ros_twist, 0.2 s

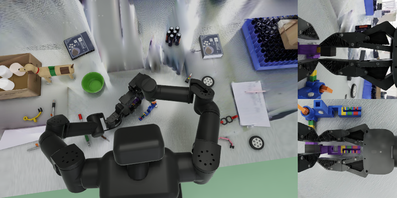R 418 18 87, 1 1 -100, 71 70 1, 23. L 416 21 50, 69 -68 -26, -70 -71 0, 41. Camera 43 -41 1224, 30 -1 -96, -4 -100 -1

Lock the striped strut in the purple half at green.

right_twist: {linear: {x: -0.001, y: 0.002, z: 0.000}, angular: {x: 0.00, y: 0.00, z: 0.00}}
right_gripper: {position: 0.000}
left_twist: {linear: {x: 0.005, y: -0.002, z: -0.001}, angular: {x: 0.00, y: 0.00, z: 0.00}}
left_gripper: {position: 0.000}
